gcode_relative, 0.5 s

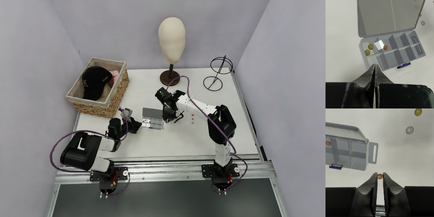R 285 -23 75, 23 8 -97, -7 -99 -10, 9. L 283 145 40, 72 -61 -32, -50 -78 38, 0. Camera -170 16 945, 53 -1 -85, -3 -100 0

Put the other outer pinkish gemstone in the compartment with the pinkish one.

T1 G91 G1 X11.3 Y81.0 Z-24.5 A4.0 B-5.8 C-6.7 S0.0
